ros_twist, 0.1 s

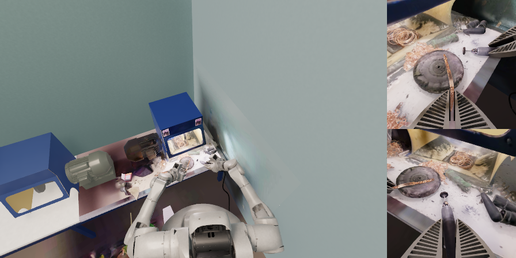R 614 -74 26, 51 46 -73, 73 -67 9, 24. L 566 98 21, 55 -39 -74, -54 -84 5, 7. Camera -122 46 1322, 65 -2 -76, -6 -100 -2

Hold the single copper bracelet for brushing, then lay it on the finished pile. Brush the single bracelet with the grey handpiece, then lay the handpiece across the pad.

right_twist: {linear: {x: -0.001, y: 0.000, z: 0.005}, angular: {x: 0.00, y: 0.00, z: 0.00}}
right_gripper: {position: 0.000}
left_twist: {linear: {x: 0.000, y: 0.000, z: 0.000}, angular: {x: 0.00, y: 0.00, z: 0.00}}
left_gripper: {position: 0.000}
